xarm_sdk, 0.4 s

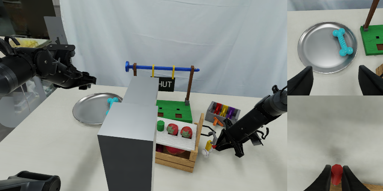R 324 -209 31, -3 49 -87, -100 -8 -1, 13. L 289 293 267, 74 4 -67, 5 -100 -1, 57. Camera -176 -22 566, 81 17 -56, 20 -98 0
right.set_servo_cartesian([323.7, -208.9, 30.5, -179.1, 29.4, -85.2])
right.set_gripper_position(107)
left.set_servo_cartesian([289.4, 292.8, 266.7, -179.4, -47.7, 2.2])
left.set_gripper_position(484)

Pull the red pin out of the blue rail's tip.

right.set_servo_cartesian([319.2, -207.8, 14.3, -180.4, 29.5, -85.9])
right.set_gripper_position(221)
left.set_servo_cartesian([289.5, 292.9, 266.7, -179.4, -47.7, 2.2])
left.set_gripper_position(490)
